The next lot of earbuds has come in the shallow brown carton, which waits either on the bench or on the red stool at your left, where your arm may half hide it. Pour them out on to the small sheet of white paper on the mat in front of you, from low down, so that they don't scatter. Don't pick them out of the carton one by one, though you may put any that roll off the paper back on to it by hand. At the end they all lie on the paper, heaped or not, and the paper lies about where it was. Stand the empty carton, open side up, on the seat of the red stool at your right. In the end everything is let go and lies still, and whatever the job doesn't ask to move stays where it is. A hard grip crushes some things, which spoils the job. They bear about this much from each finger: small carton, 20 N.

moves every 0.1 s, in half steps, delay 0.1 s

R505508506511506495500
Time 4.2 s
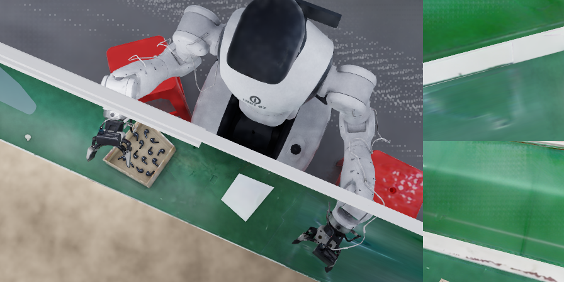C576 R418906326486528405401500515120e470931434 L576936260448558437421497562121e619925374

R511516513522510490500
R519518516530514488500
R519524522535518485500
R524532526535520485500e451484513
R523538529535522485500e444480527
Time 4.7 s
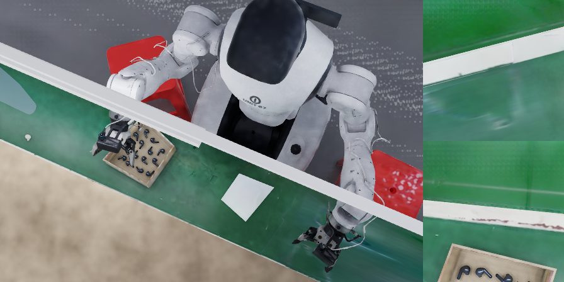C576 R420913332478553418405507530120e468931434 L576936260448558437421497562121e619925374

R524564546530522492500
R523576553520522495500
R525590561510520497500e554490598
R521590563501516502500e570478617
R520580559503510501500
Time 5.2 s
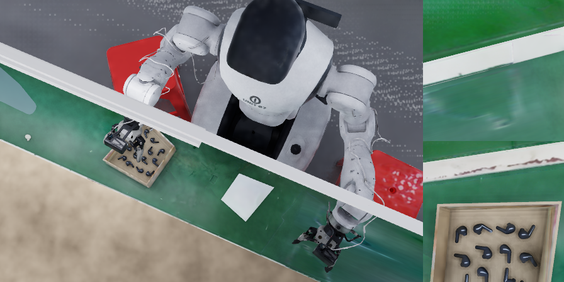C576 R424930344466566434414506550120e469928447 L576936260448558437421497562121e619925374

R516562548502508499500
R507530523
R504512509
hold
hold
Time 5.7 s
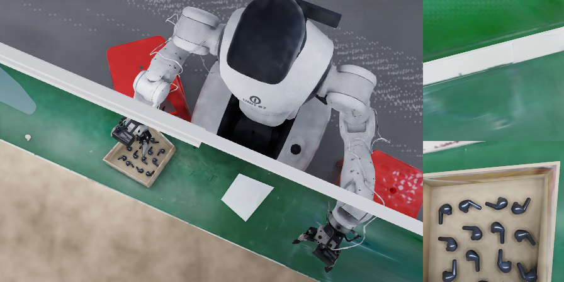C576 R426940351462567436416505554120e480924460 L576936260448558437421497562121e619925374

R519510493500500500460
R536520487503500501460
R565534478504500498460
R584542471504500498460
R597552467505500496460
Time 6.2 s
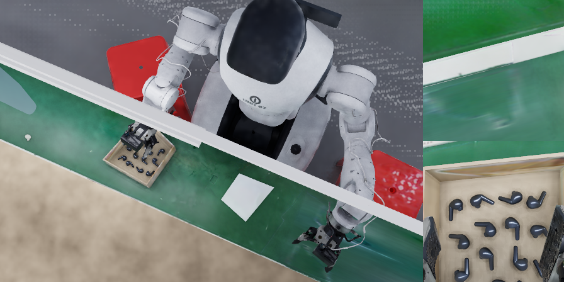C576 R434945348460567438417503556068e484925459 L576936260448558437421497562121e619925374

R602556467506500495470
R582562472505500497485
R562568477503498496495
R532564489
R513556498
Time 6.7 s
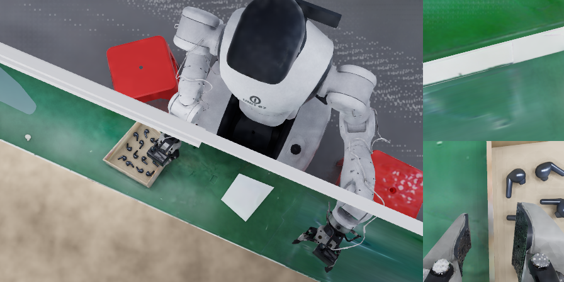C576 R453959342461570441418502557030e491926457 L576936260448558437421497562121e619925374

R503540501
R504532503
R501516502
R501508502
hold
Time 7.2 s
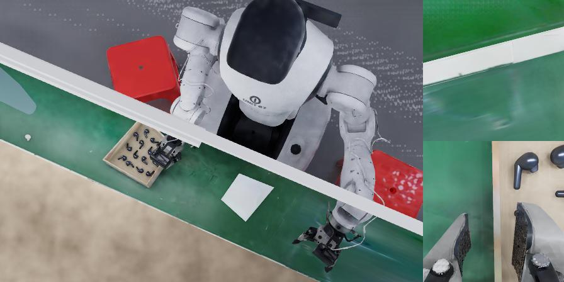C576 R454967342462571441417502556030e492925458 L576936260448558437421497562121e619925374

hold
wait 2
R500500500500500500475
R500500500500500500475
R500500500500500500487
hold
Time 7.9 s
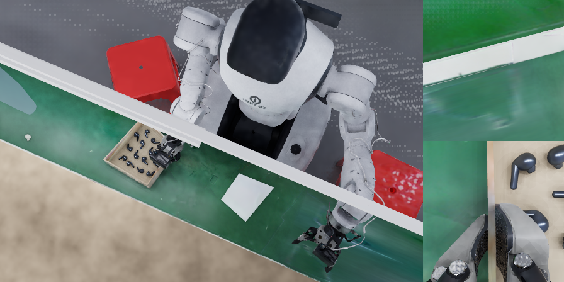C576 R454967342461571441418502557004e492925458 L576936260448558437421497562121e619925374

hold
hold
R502478499
R503458496502496499500
R516436481502480495500
R526426470502464490500
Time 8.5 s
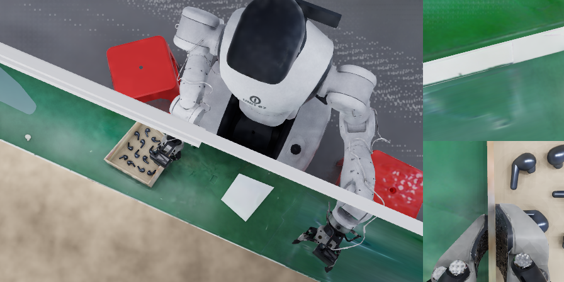C576 R456963342466573441415503553004e490926456 L576936260448558437421497562121e619925374

R526424467501460488500
R527430469501458488500
R531434472503458488500
R533434475507460488500
R537436480507462488500e365484441
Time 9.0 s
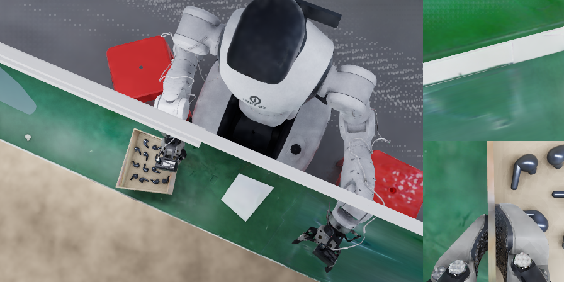C576 R468948336502579439403515517004e474928445 L576936260448558437421497562121e619925374

R540440481507464488500e312448455
R540450492514460493500
R546448494515460490500
R553448495517462490500
R558450496518462491500e408414411
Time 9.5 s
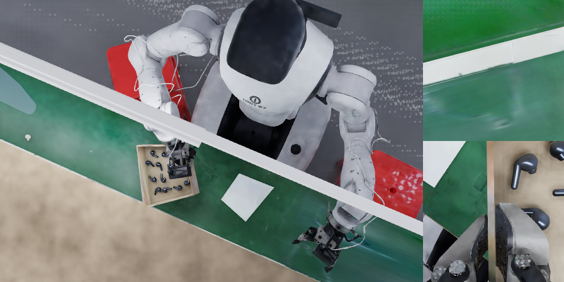C576 R483933335535583456406531485004e440917429 L576936260448558437421497562121e619925374

R566450499520464490500e429412403
R571450499523466489500
R580452501529468491500
R592454502531472490500e492420382
R601460503533478491500
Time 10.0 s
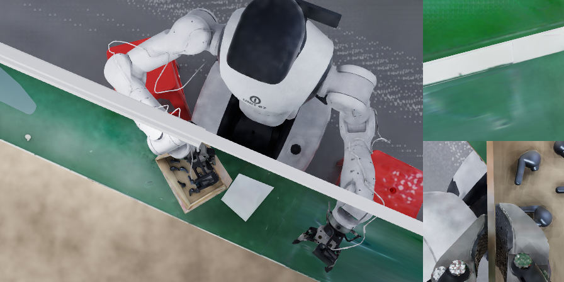C576 R505921338556583491420550467004e428898403 L576936260448558437421497562121e619925374

R607466502539484493500
R613474499540494492500e555462394
R608482490541504493500
R587494487533510495500
R567500488527514496500
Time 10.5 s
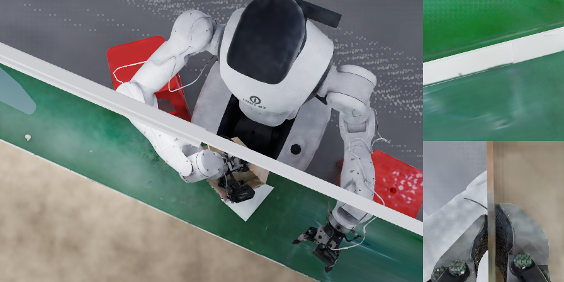C576 R532913338563574523427567484004e438888378 L576936260448558437421497562121e619925374

R533502491514510498500e516492483
R510500497e499486494
R496500495
R496500497
hold
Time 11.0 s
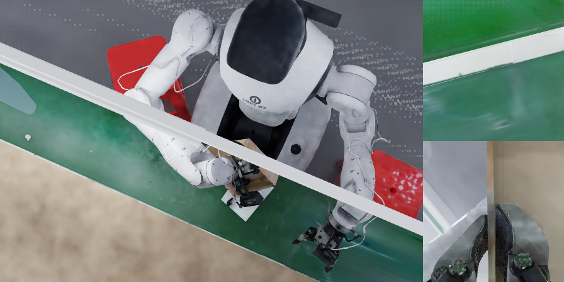C576 R539913336565571526428569494004e443888374 L576936260448558437421497562121e619925374

hold
hold
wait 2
R519502493510510497500
R540504485519520493500
R549510477522528491500
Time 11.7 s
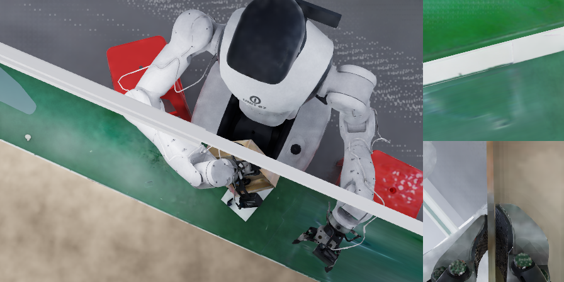C576 R541913335567569526428569501004e444889374 L576936260448558437421497562121e619925374

R547514469522532491500e522522496
R543516464522534490500e519524502
R534520464519536493500
R529520464518536491500
R527518463517534490500
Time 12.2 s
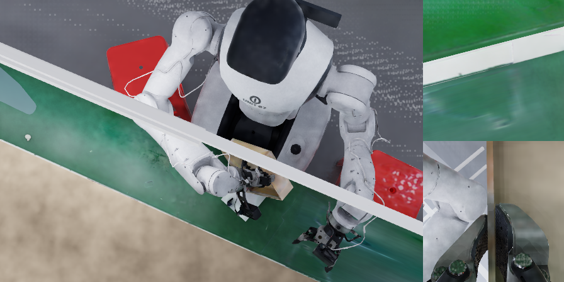C576 R552917325579560514440571535004e450897374 L576936260448558437421497562121e619925374

R512524461514534493500
R505522460514532491500
R490518465515526486500
R478512464517522481500
R466508465516518479500e476496514
